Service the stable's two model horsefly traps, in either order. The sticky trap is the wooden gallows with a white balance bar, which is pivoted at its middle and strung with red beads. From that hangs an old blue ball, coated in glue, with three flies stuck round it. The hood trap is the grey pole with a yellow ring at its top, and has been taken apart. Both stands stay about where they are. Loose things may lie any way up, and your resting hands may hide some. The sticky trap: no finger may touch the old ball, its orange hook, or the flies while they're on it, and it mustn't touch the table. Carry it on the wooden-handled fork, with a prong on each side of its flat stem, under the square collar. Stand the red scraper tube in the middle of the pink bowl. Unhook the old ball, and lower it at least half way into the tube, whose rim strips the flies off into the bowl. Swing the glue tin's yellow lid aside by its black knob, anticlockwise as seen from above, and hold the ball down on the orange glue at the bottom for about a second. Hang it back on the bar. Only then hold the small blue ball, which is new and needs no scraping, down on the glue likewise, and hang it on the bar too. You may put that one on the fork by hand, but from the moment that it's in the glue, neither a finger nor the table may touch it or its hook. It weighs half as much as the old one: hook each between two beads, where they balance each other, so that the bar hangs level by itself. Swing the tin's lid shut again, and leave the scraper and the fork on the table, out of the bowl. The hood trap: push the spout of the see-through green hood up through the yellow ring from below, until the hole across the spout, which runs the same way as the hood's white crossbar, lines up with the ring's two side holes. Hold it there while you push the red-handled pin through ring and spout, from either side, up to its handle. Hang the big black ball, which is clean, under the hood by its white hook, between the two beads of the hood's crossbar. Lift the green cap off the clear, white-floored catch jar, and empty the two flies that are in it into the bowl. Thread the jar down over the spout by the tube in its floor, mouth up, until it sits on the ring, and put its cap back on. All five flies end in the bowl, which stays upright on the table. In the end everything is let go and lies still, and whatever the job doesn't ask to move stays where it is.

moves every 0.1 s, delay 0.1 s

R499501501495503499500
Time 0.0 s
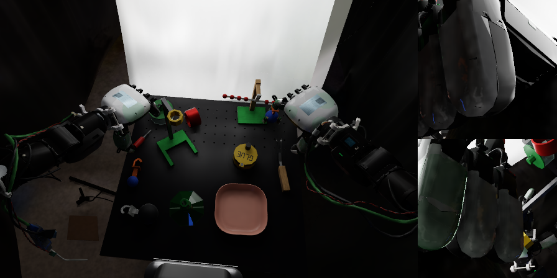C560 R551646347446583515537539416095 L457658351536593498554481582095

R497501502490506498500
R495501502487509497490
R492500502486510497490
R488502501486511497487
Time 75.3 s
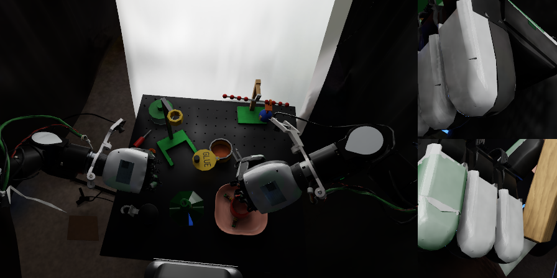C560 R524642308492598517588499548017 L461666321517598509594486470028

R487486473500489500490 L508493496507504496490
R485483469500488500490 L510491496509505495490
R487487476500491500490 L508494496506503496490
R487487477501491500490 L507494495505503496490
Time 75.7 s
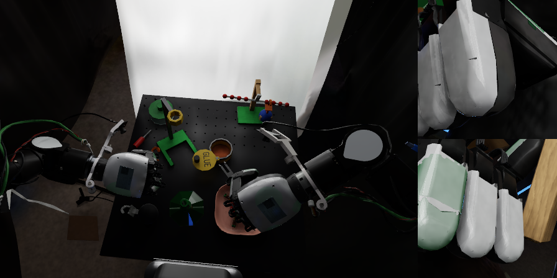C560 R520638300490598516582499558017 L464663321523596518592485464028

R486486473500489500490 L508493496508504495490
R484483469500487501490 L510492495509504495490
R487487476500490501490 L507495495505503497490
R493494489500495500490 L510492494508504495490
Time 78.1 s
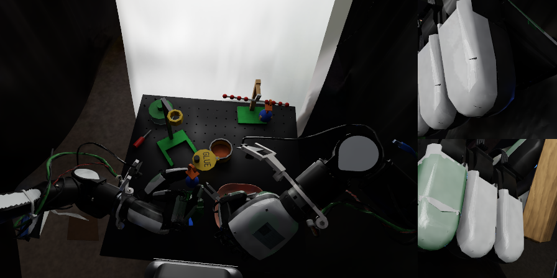C560 R514632288488598514571499570017 L493644308574518565565505424028

L506500496503502498490
L504501498
hold
hold
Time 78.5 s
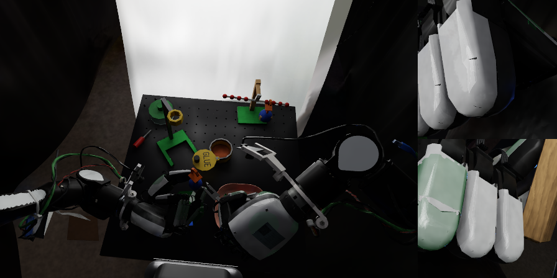C560 R514632288488598514571499570017 L494644307575515564564506423028

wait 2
R497501501501501500490
R493501502502502500490
R491502503
R490502501501501501490
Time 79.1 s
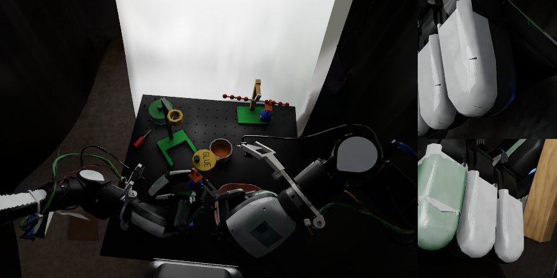C560 R513632289489598516573498568017 L494644307575515564564506423028

R490501504
R490500507
R490500509
R490501511
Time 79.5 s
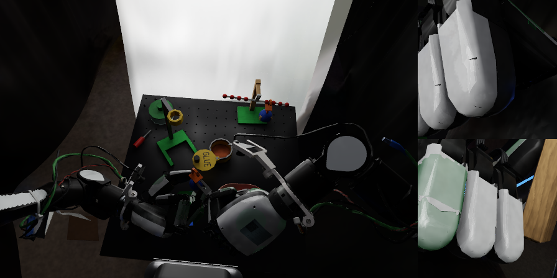C560 R510632291488598516573498568017 L494644307575515564564506423028

R493501507
R493500506
R494500505
R493500506
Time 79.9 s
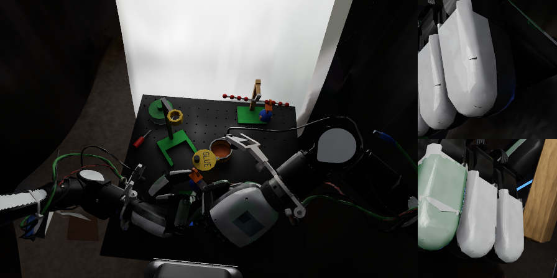C560 R507632294488598516573498568017 L494644307575516564564506423028

R495501504
R498498501
R500496500
R500494500
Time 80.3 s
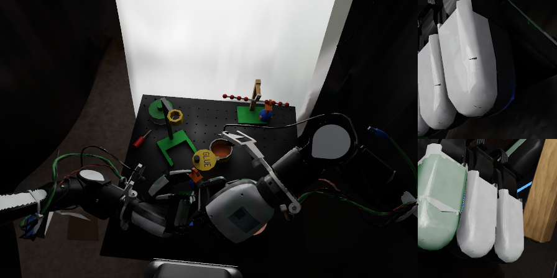C560 R506631295488598516574498568017 L494644307575516564564506423028

R500494500
R500496500
hold
hold
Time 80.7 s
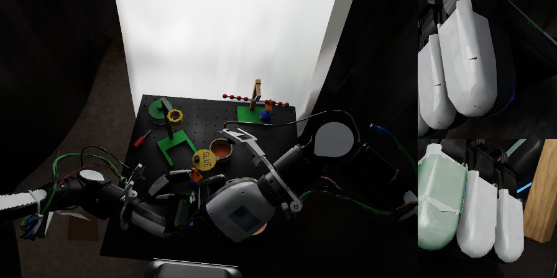C560 R506630295488598516573498568017 L494644307575516564564506423028

hold
L500500500500500500530
L500500500500500500530
L500500500500500500522
L500500500500500500514
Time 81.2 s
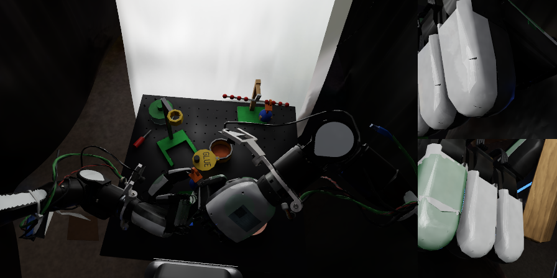C560 R506630295488598516573498568017 L494644307575516564564506423041

L500500500500500500509
L500500500500500500507
L500500500500500500506
L500500500500500500505
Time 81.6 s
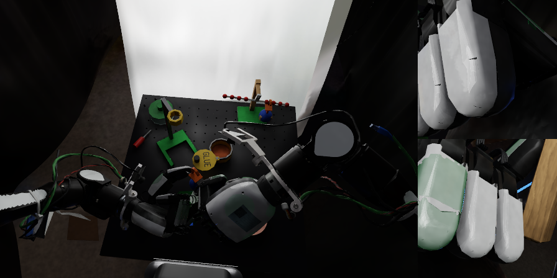C560 R506630295488598516573498568017 L494644307575516564564506423047

hold
L492497494
L484494488
L474490485500499500500
L467488485
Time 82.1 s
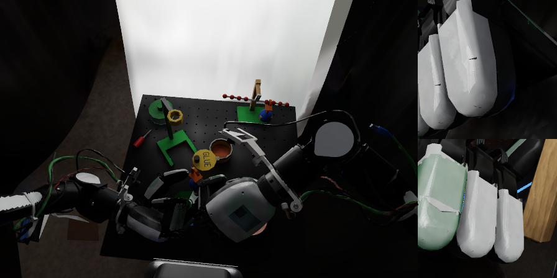C560 R506630295488598516573498568017 L491643304576514564563506423048

L476492492
L479488506499494500500
L477481517498490497500
L480482515499492497500
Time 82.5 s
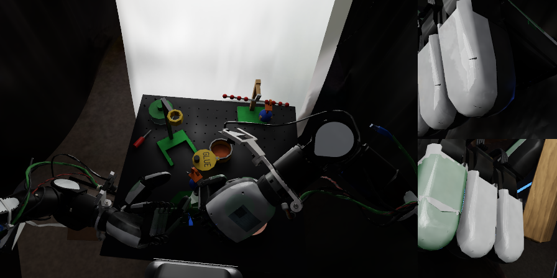C560 R506630295488598516573498568017 L482638303573514567567503426048

R501502503 L484484520499491498500
R502505507501502500490 L488483527498489497500
R503507510501503500490 L489481530499488495500
R505511515501504500490 L493482532499488495500
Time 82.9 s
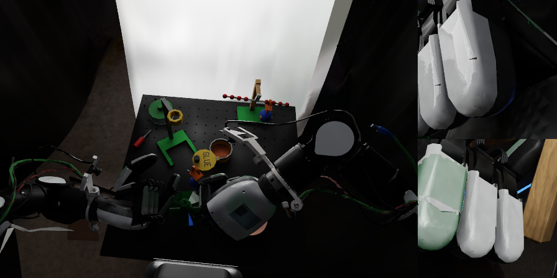C560 R506631297488598518574497567017 L477630313563512577578496437048

R508515521501506501490 L496485534498488495500
R509517523501507501490 L497486536499488495500
R510518524501507501490 L498488536499489495500
R510518524501507501490 L499489535498490495500
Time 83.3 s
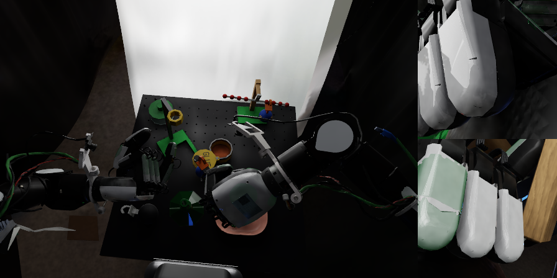C560 R509635304487597521578497562017 L475625325551511585586490450048

R510518524501507500490 L499488536498490495500
R507513515500505500490 L500492523499494496500
R506513515500505500490 L499492523499494496500
R506514520501505501490 L498491529497492495500
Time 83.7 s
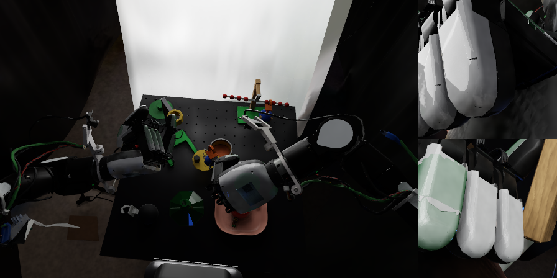C560 R513641312488596524583497556017 L474621337541510590590483461048

R508517523502506501490 L496487536497490494500
R507513516501505500490 L498491524499494496500
R506512513500504500490 L499493520499495497500
R504511513500503501490 L498493521498495497500
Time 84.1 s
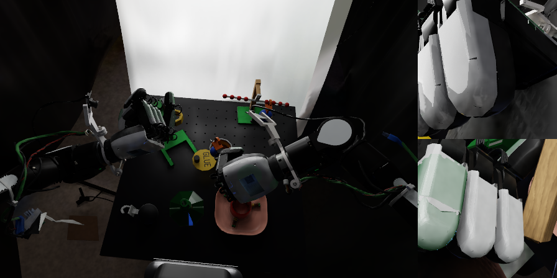C560 R515645319487595528586497550017 L472617348532511594593476471048

R503511512500503500490 L497492522498494497500
R504510512500503499490 L497492519499495497500
R503508509500503500490 L499495515499496497500
R502506507 L500496512499497498500
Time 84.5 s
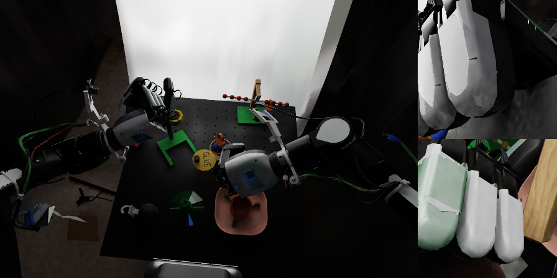C560 R517649323488595529588497547017 L471615355526512596593471478048

R502505505500501500490 L500498509499498499500
R501505505501501500490 L500498505
R501505505501502500490 L500499502
R502506506
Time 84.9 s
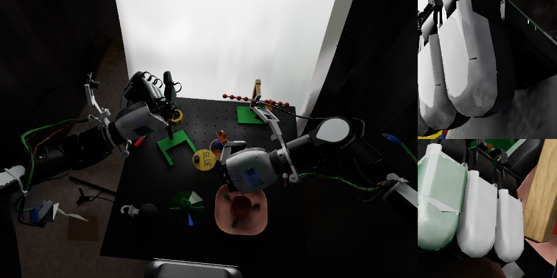C560 R518650325488595530589497546017 L471614357525513596593471480048

R502506506500502500490
R501505505
R500503502
hold
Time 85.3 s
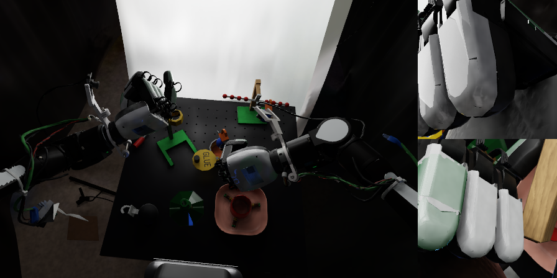C560 R519651327489595530590497544017 L471614357525513596593470480048

hold
hold
R499505500
R498509500
R499515500
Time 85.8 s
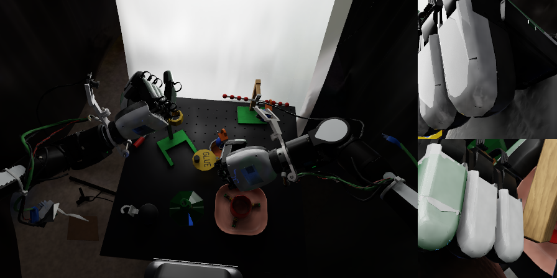C560 R518652328488594531590497544017 L471614358525513596593470480048

R500518499
R500513499
R500511499
R499510500
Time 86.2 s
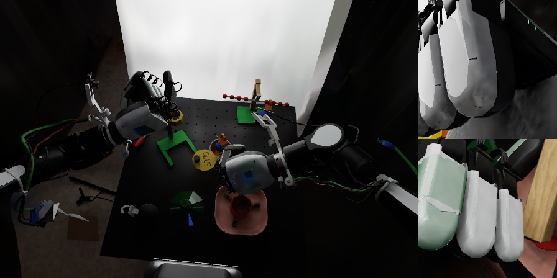C560 R518657327488594531590497544017 L471614358525513596593470480048

R500512500
R500509499
R500508499
R500507500
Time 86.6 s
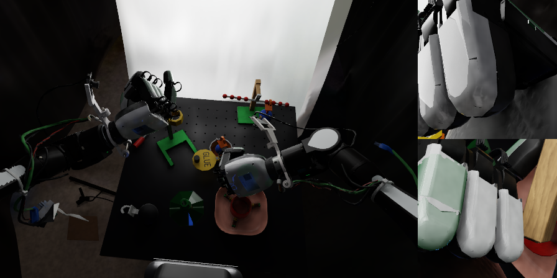C560 R518661327489595530590497544017 L471614358525513596593470480048

R500506500
R500506500
R500507500
R500505500
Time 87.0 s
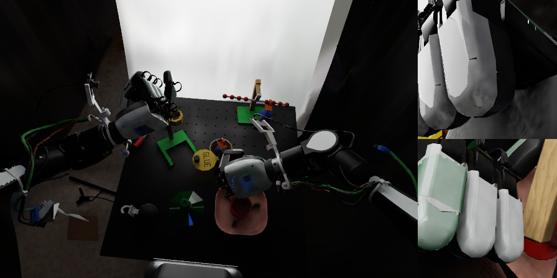C560 R518663327488594531590497544017 L471614358525513596593470480048

R500503499
hold
hold
hold
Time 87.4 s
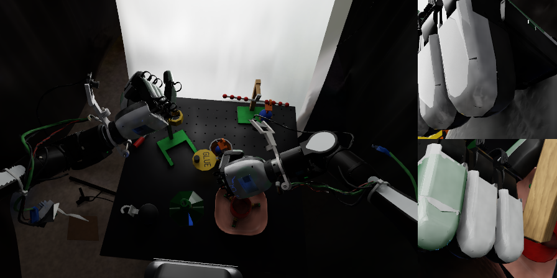C560 R518664327489595530590497543017 L471614358525513596593470480048

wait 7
R501498501
R501495500
R500489500
R500483500
R500475501
R501469501
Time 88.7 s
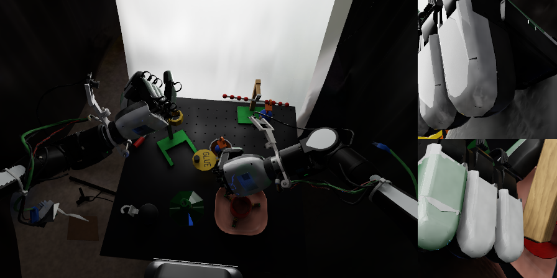C560 R518660327490595529590496543017 L471614358525513596593470480048

R496472509501504501490
R491478516500509501490
R486487524499514500490
R482493530498517500490
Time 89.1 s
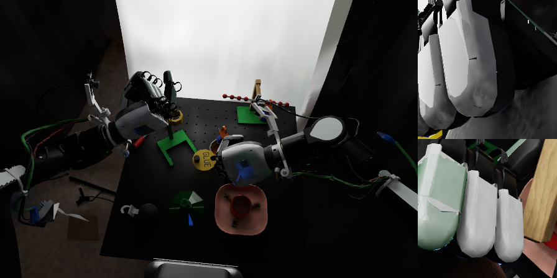C560 R517652331493596528594497534017 L471614358525513596593470480048

R477496531497517500490
R474496531498516500490
R477496532499514500490
R479496531499513500490
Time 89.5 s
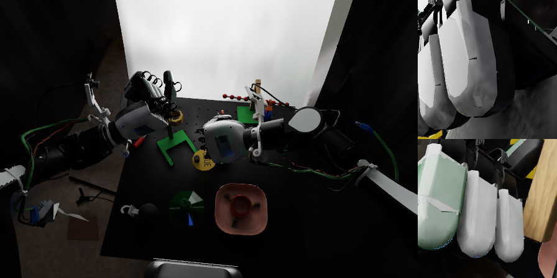C560 R512651342500597524599497510017 L471614358525513596593470480048

R484497530499507500490
R488497530
R494499530
R497499528
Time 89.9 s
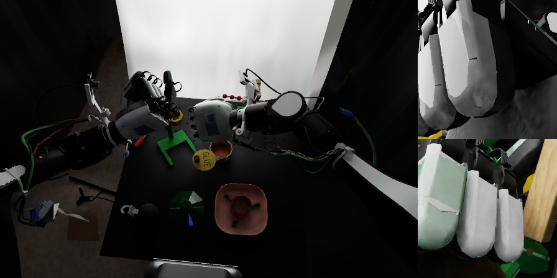C560 R508651354503597522600497501017 L471614358525513596593470480048

R496499517
R500500512
R505500510
R505501507
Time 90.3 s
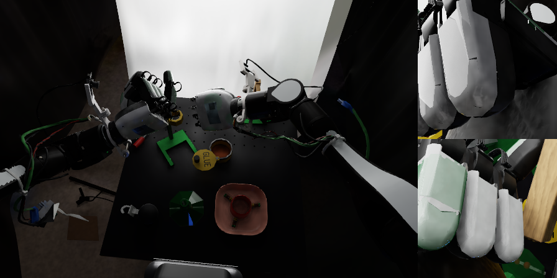C560 R509651361502597522600497501016 L471614358525513596593470480048

R508500505
R508499502
R507498500
R508497500500501500490
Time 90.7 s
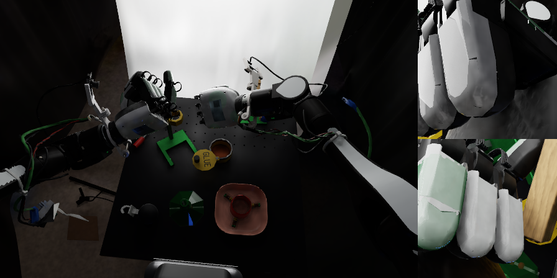C560 R511651362502598522600497502016 L471614358525513596593470480048

R508497501
R509495501
R507494501
R504495501
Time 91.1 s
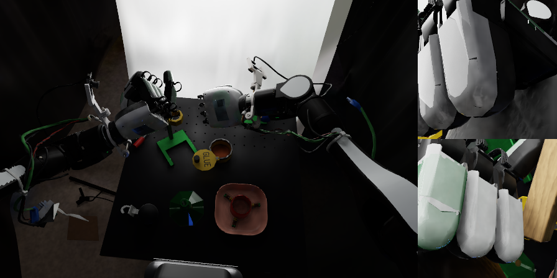C560 R514650362503598522600497500016 L471614358525513596593470480048

R502497501
R501498500
R501498500
R502498500
R501499500
